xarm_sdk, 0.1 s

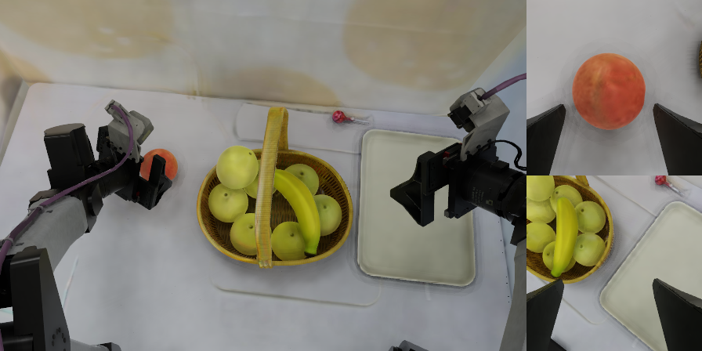R 268 -232 246, 63 51 -58, 50 -84 -20, 86. L 368 201 49, 64 -49 -60, -55 -83 9, 85. Camera 3 4 864, 40 -2 -92, -1 -100 2
right.set_servo_cartesian([268.0, -232.1, 245.6, -161.3, -52.1, 15.7])
right.set_gripper_position(841)
left.set_servo_cartesian([367.7, 200.7, 49.2, 171.1, -52.9, -26.4])
left.set_gripper_position(828)

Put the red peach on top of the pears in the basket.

right.set_servo_cartesian([267.8, -231.3, 246.3, -161.4, -52.2, 15.8])
right.set_gripper_position(846)
left.set_servo_cartesian([375.8, 196.7, 41.3, 170.7, -52.2, -25.5])
